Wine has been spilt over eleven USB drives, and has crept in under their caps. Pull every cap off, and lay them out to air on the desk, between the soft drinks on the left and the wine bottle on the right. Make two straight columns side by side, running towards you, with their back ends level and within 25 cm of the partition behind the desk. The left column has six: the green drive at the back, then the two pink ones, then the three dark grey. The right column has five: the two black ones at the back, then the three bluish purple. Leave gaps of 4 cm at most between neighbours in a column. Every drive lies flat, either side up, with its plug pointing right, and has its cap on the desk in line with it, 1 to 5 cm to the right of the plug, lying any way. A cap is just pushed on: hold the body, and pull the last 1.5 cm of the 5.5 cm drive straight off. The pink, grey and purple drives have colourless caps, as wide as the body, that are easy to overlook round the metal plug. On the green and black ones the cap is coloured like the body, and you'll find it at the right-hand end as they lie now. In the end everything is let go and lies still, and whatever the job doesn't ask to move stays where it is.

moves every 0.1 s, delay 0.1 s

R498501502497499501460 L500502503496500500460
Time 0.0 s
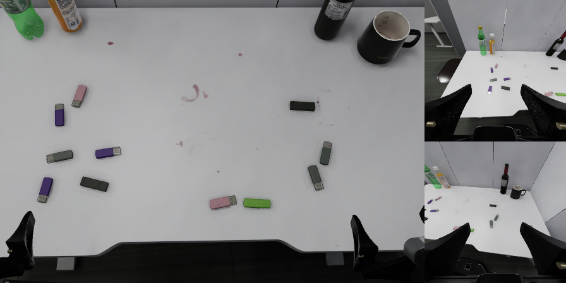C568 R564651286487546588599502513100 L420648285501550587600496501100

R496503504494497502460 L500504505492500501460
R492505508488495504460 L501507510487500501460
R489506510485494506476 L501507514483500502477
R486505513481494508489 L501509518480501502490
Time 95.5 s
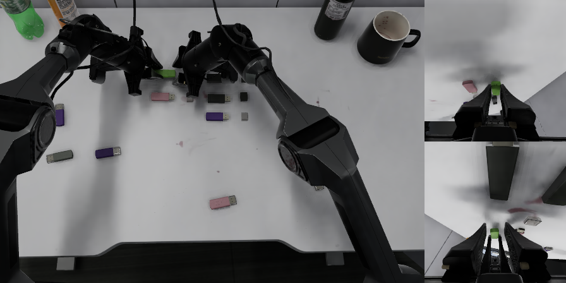C568 R482710379450585517497518402035 L469709375551585515499483599018

R495503497 L503501496
R495504497 L503501496
R494503497 L503501496
R495503499 L503501496
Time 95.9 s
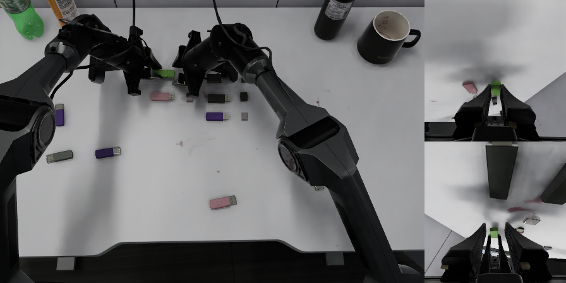C568 R482710379450585517497518402036 L468709375551585515499484599018

R495502502 L503500496
R495503501 L503501496
R496504498 L503500497
R496505497 L503500497
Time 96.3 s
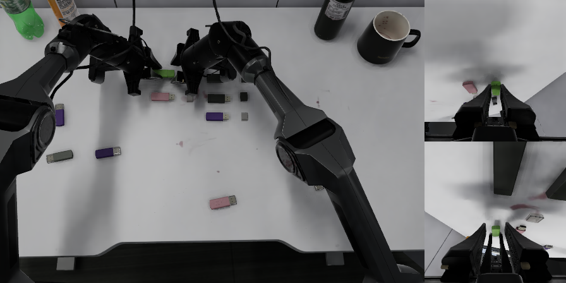C568 R481709379449585516498518402036 L468709375551585515499484599018

R496505498 L503501497
R496505498 L503500497
R496505497 L503500497
R496505497 L503501497
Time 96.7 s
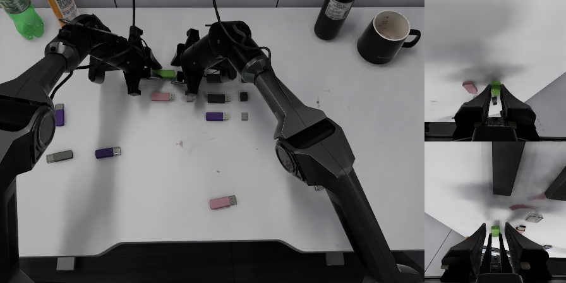C568 R481709379449585516498518402036 L468709375551585515499484599018

R496505497 L503500497
R497505497 L503500497
R496506497 L503501497
R496505497 L503500497
R496505497 L503500497
R496505497 L503500497
R495506497500500499493 L503500497
R494506496500500499493 L503500497
R494506497500500499476 L502500498
R495506497500500500479 L502500498
R495505497500500500491 L502500498
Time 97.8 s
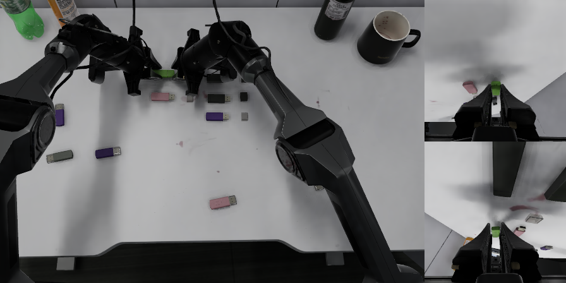C568 R481709379450585516498518402014 L468709375551585515499484599018

R494505498 L502500498
R494503498 L502500498
R494503499 L502500498
R497503499 L502500498
R499503498 L502500498
R502503498 L502500498
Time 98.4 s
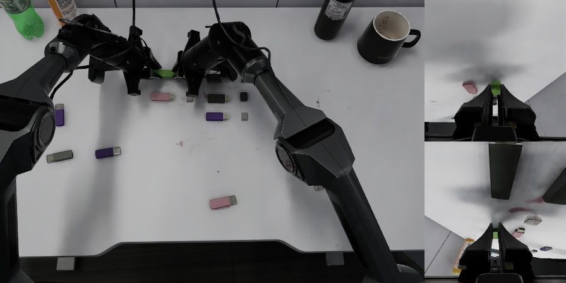C568 R482711379451586516498517401009 L468709375551585515499484599018

R503500499 L502500498
R505499500
R507499501
R510500502 L500501499
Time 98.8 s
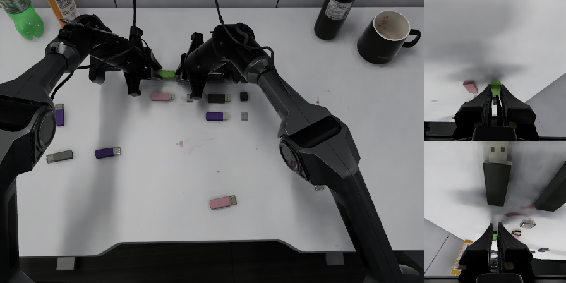C568 R484711378452586515499517401009 L468709375551585514499484599018

R511500502
R509500501 L500502499
R507500501 L500504498
R505500501 L499505498
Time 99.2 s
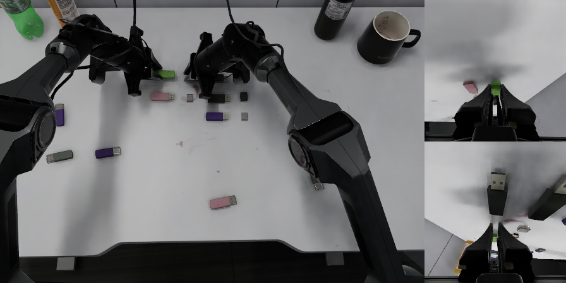C568 R489711378451586515499517401009 L468709375551585514499484599018

R504500501 L499507498
R504502501 L499508498
R503504501 L500509498
R501502501 L500506499
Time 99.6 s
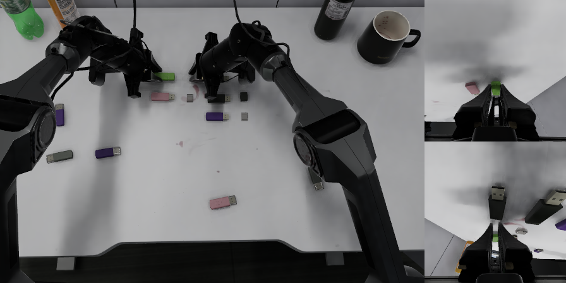C568 R492711378451586515499517401009 L468710374550585513500485599018

R499500500 L500503500
R498500500 L500502501
R497500500 L500502501
R497500500 L500502501
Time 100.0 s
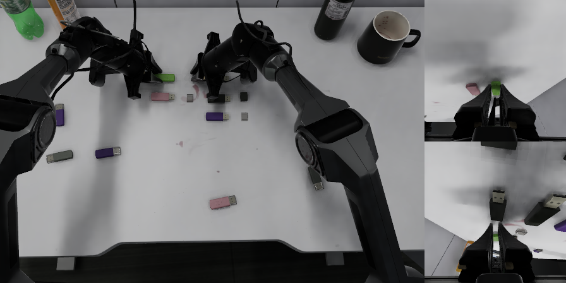C568 R492711379451586516498517401009 L468710374551585513500485599018

R497500500 L500502501
R497500500 L500502501
R496500500 L500502501
R496500500 L500502500
R497500500 L499502500
R497500500 L499502500
R497500499
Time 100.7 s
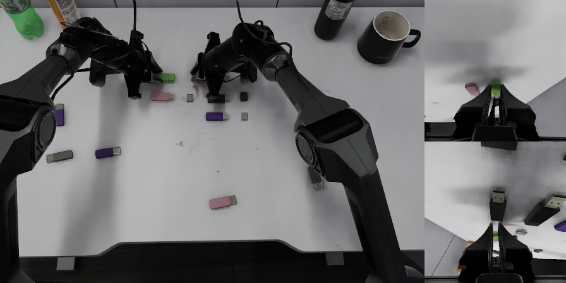C568 R492711379451586516498517401009 L468711374551585513500485599018

R497500499
R497500500
R496500500
R496500500
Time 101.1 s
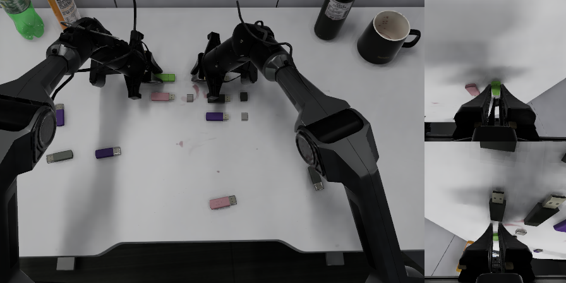C568 R493711378451586516498517401009 L468711374551585513500485599018

R496498500500500500528 L500496501
R496496500500500500528 L501492502
R490497499500500500515 L501493502
R483499499 L500493502
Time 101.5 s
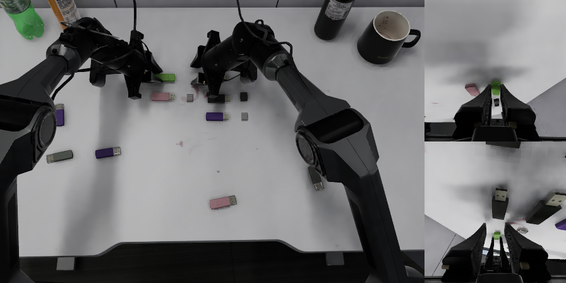C568 R492710379450585517498518402036 L468711374551585514500484599018

R479502498 L500494501
R478505496 L500495501
R479507494 L500495501
R483506495 L500495501
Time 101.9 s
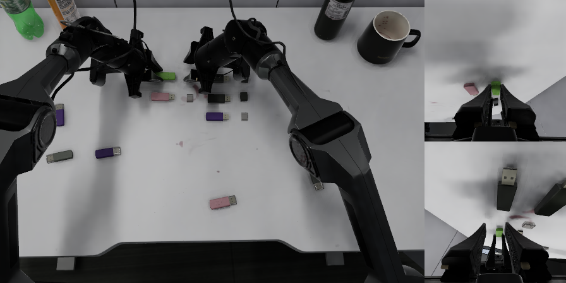C568 R488709380450585518497519402036 L469710375551585514499484599018

R486505495 L500495501
R487505496 L500495500
R487505496 L500496500
R486505495 L500497499
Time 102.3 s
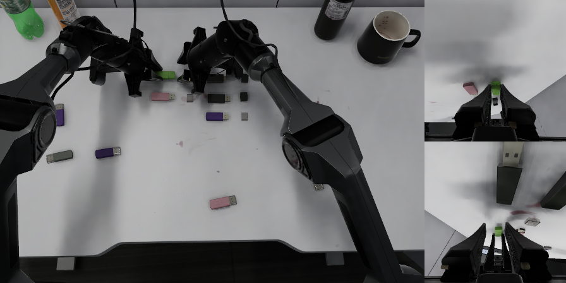C568 R484709380450585518497519402036 L469710375551585514499484599018

R488506495 L500497499
R491506495 L500497499
R494505496 L500497499
R495505496 L500497499
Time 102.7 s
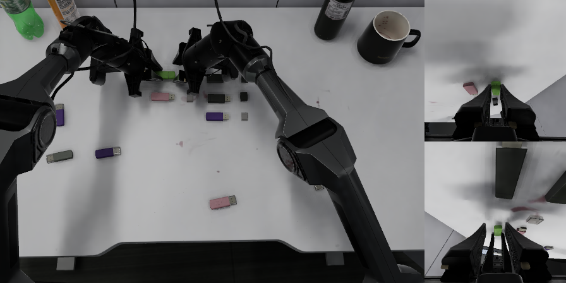C568 R482709380450585517497518402036 L469710375551585514499484599018

R495505496 L500497500
R495505496 L500497500
R495505496 L500496501
R495505496 L501497501
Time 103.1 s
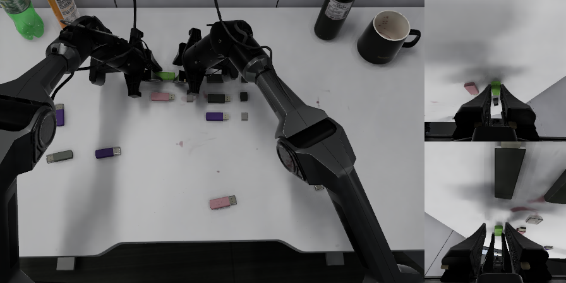C568 R482709380450585517498518402036 L468710374551585514499485599018

R495505496 L501497501
R495505496 L500497501
R496504497 L500497501
R497502498 L500497501
L501497501
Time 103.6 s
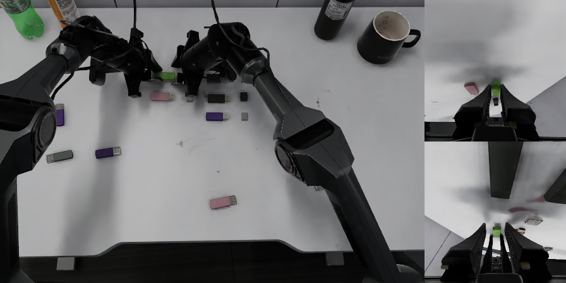C568 R481710379451585516498518402036 L468710374551585513499485599018

L501497501
L500497501
L500497501
R500500499500500501493 L501497501
R500499498500500501493 L500497501
R500499499500500501476 L500497501
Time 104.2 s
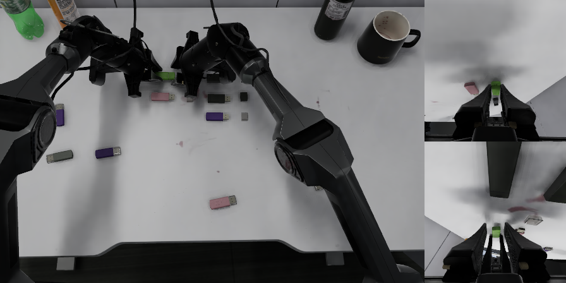C568 R481711379451586516498517402032 L468710374551585513499485599018

R500499500501500501480 L500497501
R500499501501500501491 L501497501
R500499501501500501494 L501497501
R500499501500500501494 L501497501
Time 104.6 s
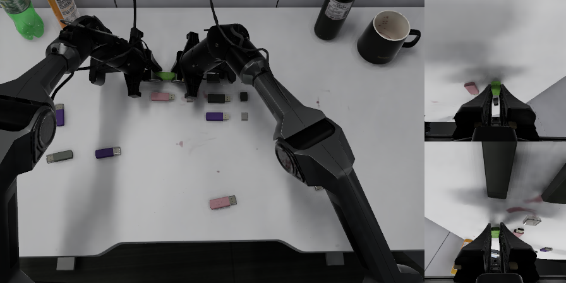C568 R481711378451586516498517402016 L468710374550585513499485599018

R500499501500500501494 L501497501
R503498501 L501497501
R505498501 L501497501
R508499501 L501498501
R509498500 L500498502
R512498501 L500497503
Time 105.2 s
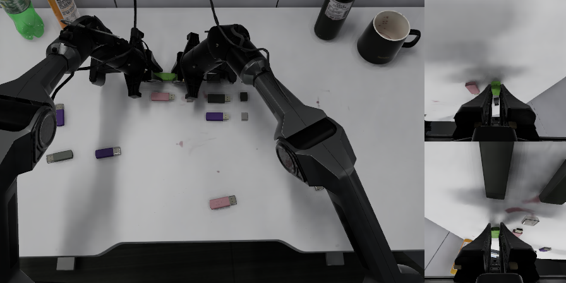C568 R481711378451586516498517401016 L469710374551585513500485599018

R515499502 L499497503
R518499503 L498498503
R520500504 L496500504
R519501504 L494500505
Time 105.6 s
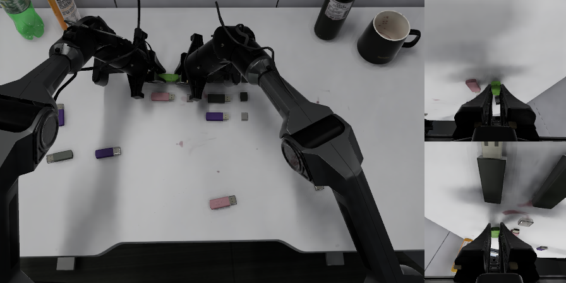C568 R483710377450585515499517401016 L471709373551585512502485599018

R520502505 L492503504
R521502506 L490505504
R521502507 L489506504501497500490
R521504507 L488508504501497501490
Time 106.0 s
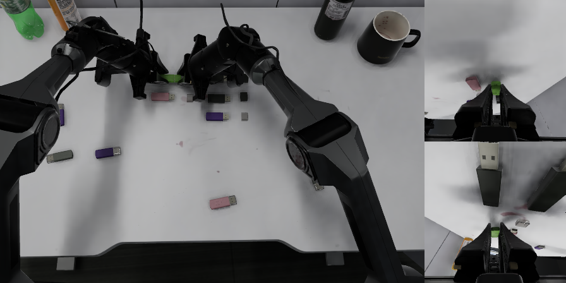C568 R485710376449584515499517401016 L472709373552585511502486599018

R522506508 L487511504501497501490
R521504508 L486508505501497501490
R520501509 L486505505501497501490
R520501509 L485505505501497502490
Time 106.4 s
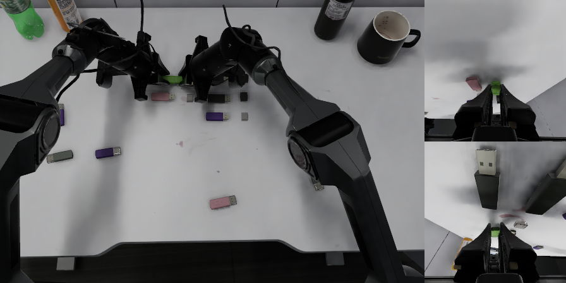C568 R485711376448584515499517401016 L473710372553584511502486599018

R519501509 L485505505501497502490
R519501509 L485505505501497502490
R519501508 L485505505501497502490
R519501509 L485505505501497502490
R519501509 L485505505501497502490
R519501509 L486505505501497501490
R520501509501502498490 L487505505500497501490
R520501509501502498490 L488505505
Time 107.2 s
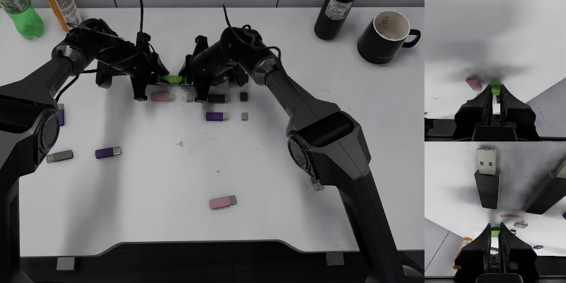C568 R485711376448584515499517401016 L472710372553584512501485599018

R520502509 L489505505
R520502509 L489505505
R520501509 L489504505
R520501508 L490504504
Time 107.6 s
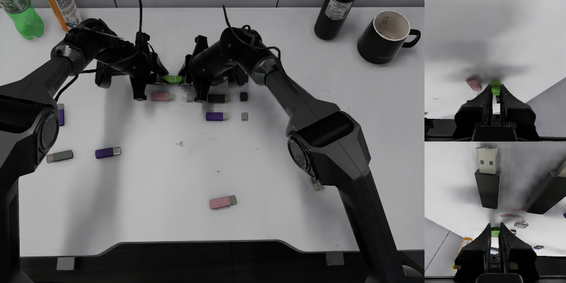C568 R485711376448584515499517401016 L472710372553584512501485599018

R521501509 L491504504
R521501509 L492504504
R521501509 L492504503
R521501508 L493504503
R521501508 L493504503
R521501508 L493504503
R521501508 L494504503
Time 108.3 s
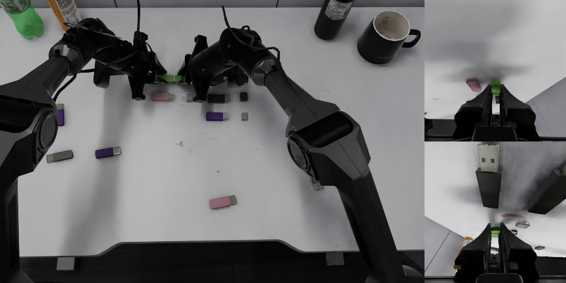C568 R485711376448584516499518402016 L471710373552584512500485599018

R521501508 L494504503
R521501508 L495504503
R521501508 L495504502
R521501507 L496504502
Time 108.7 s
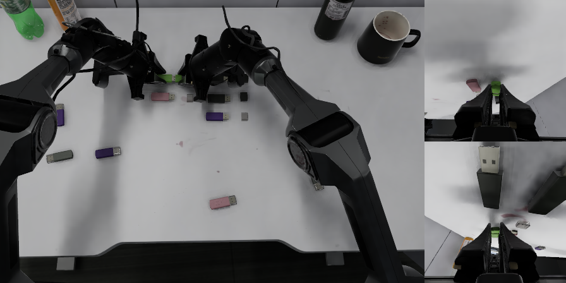C568 R485711377448584516498518402016 L471710373552584512500485599017

R521501507 L496504502
R520501507 L497504502
R520501507 L497504502
R520501507 L498504502
R517500505 L503503499
R510500501 L516502493499503499490
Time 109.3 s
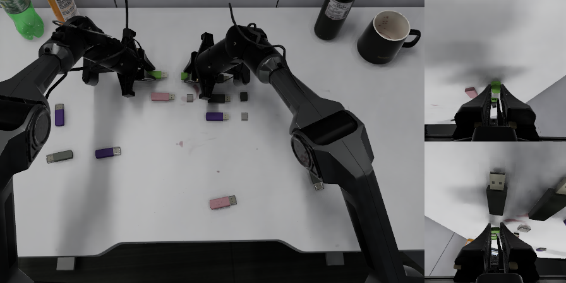C568 R489711379449584517497518402016 L463711376549586516496483599017

R506500499 L523501490498504498490
R505500500 L523501490498504498490
R505500500 L523501489498505498490
R505500500 L523501489498505498490
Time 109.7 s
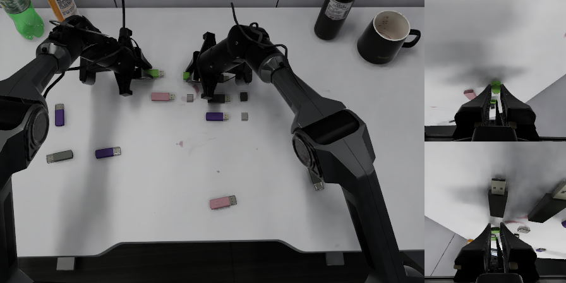C568 R490711379449585517497518402016 L463711376549586517496483598017

R504500500 L523501489498505498490
R504500500 L523501489498504498490
R504500500 L523501489498504498490
R504500500 L520501491498504498490
R504500500 L517500493498503498490
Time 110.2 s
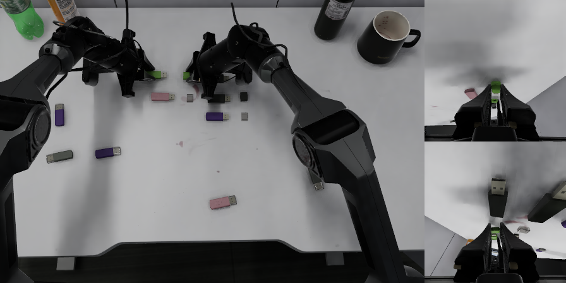C568 R490711379449585517497518402016 L464711375549586516497483599017

R504500500 L516500493498503498490
R504500500 L516500493499503498490
R505499500 L518498493499503498490
R505498500 L521497491499503498490
R504497500 L524497490498503498490
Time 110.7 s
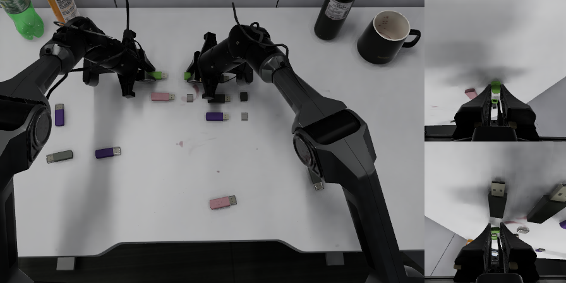C568 R490711378450585517497518402016 L465711375549586516497484599018

R503497501 L523496490499503498490
R502499501 L519497493499502498490
R501500501 L514499495
L513498495
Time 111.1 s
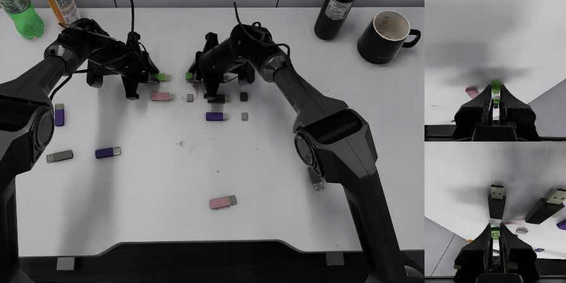C568 R491711378450585517498518402016 L466711374549586515498484599018

L514498495
L514498495
L514498495
L514498495
L514498495
L513498495
L510498496
L505499497
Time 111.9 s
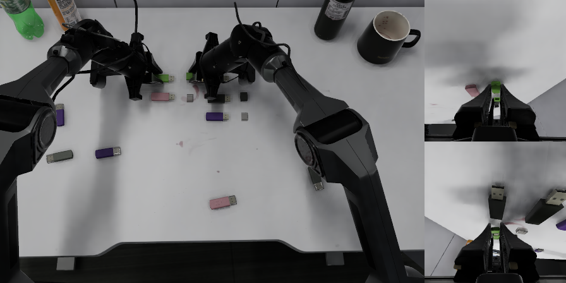C568 R491711378450585517498518402016 L469711374550585514499484599018

L503499498
L502499498
L502499498
L502499498
L502499498
L502499498
L502499499
hold
R500500500500500500521 L501500500500500500519
R499500500500500500521 L501500500500500500519
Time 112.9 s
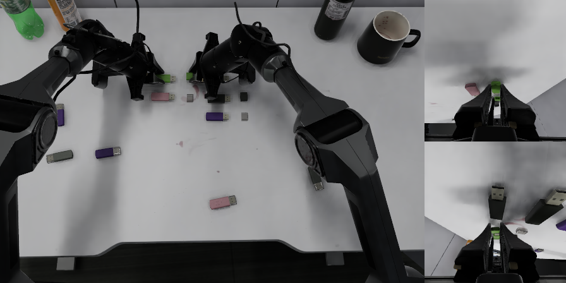C568 R491711378450585517498518402019 L469711373550585514499484599020

R499500500500500500515 L501500500500500500512
R499501499
R499501499
R499502499
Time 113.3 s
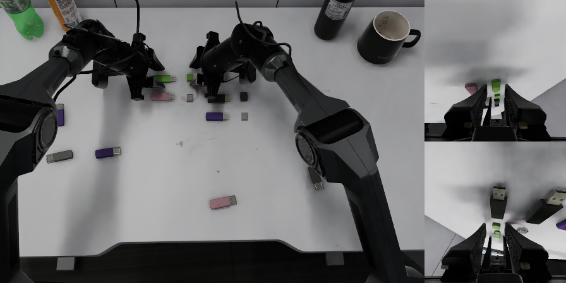C568 R492710379450585517498518402036 L470711373550585514499484599035

R499502499
R501489499499499500506 L497487500
R503476498499499500507 L495474500
R510470493498499499500 L490468498502502502507
R515466488498499499500 L485467497504505504507
R522475480497500499500 L480478496506508508500
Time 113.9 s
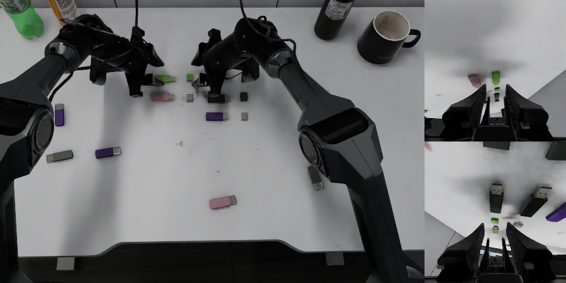C568 R493705377450585514499516401042 L469705373551585514500484599040

R526489472495499499500 L476490492507510510500
R521497475495499499500 L479498491506509509500
R520499475496499500500 L478500491506510510500
R520498474497500501500 L477500493508510510500
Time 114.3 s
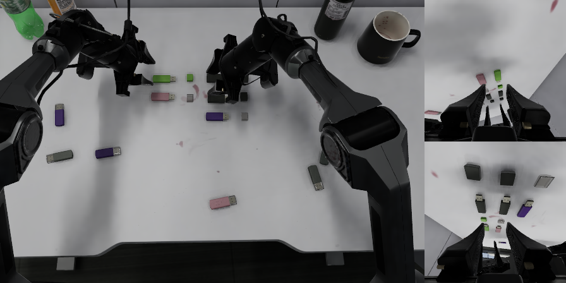C568 R502702368453588507501509400042 L464701370545588514510479597042

R521497474497500501500 L477499495509511511500
R523497474498500502500 L476499495509511511500
R524498473498501502500 L476499495509512511500
R523498474499501502500 L476499495508512511500
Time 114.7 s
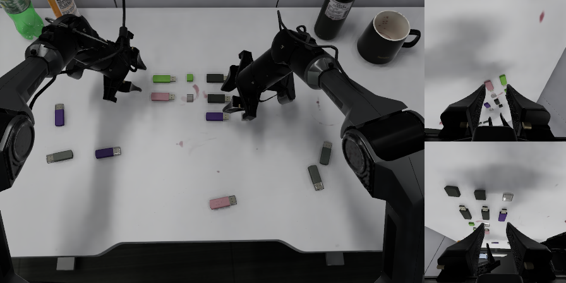C568 R511702357452588502502503400042 L458701367538591516524474594042

R523499474499502502500 L475499495508513511500
R524499473499502502500 L474499494509514512500
R520499477 L476499495508512511500
R517499481500503501500 L474499494509514512500
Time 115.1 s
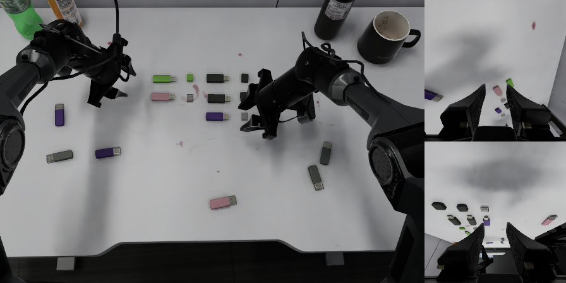C568 R520702346451587499501500400042 L451701365530594518539471587042

R515499484500503501500 L472499492509516513500
R509498491 L469499491509518515500
R503498498 L468499491509519515500
R499497503 L467499491509520515500
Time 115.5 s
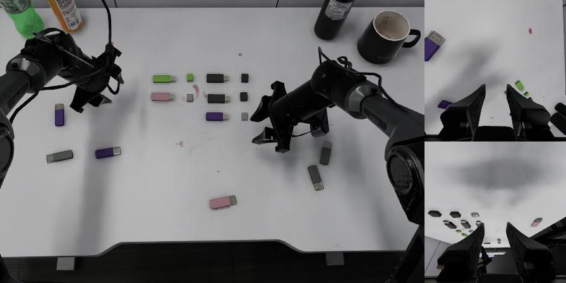C568 R525702341451587499500499400042 L444701361521596520557471577042

R498498504 L467499491509520516500
R498498504 L468499491508520516500
R498498504 L468499491507520516500
R498498504 L468499490507520515500
